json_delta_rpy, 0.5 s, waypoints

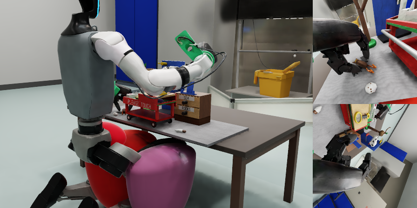R 323 -176 290, 12 90 -41, 68 22 70, 59, tips -1 50 135, -3 119 128, -42 41 60. L 311 216 32, 0 -4 -100, -79 61 -2, 36, tips 3 -64 130, -1 -110 127, -42 -40 59. Camera -521 -933 352, 66 72 -20, 74 -67 0

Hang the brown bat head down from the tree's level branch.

{"right": {"position": {"x": 0.0, "y": 0.0, "z": -0.3}, "grip": 0.70, "thumb": {"thumb_x": 0.1, "thumb_y": 0.3, "thumb_z": 0.0}, "index": {"index_x": 0.2, "index_y": -0.7, "index_z": -0.1}}, "left": {"position": {"x": 1.3, "y": 1.7, "z": -7.3}, "rotation": {"roll": 0.1, "pitch": -0.3, "yaw": 0.0}, "grip": 0.35, "thumb": {"thumb_x": -0.1, "thumb_y": 0.4, "thumb_z": 0.1}, "index": {"index_x": -0.1, "index_y": -0.4, "index_z": 0.1}}}
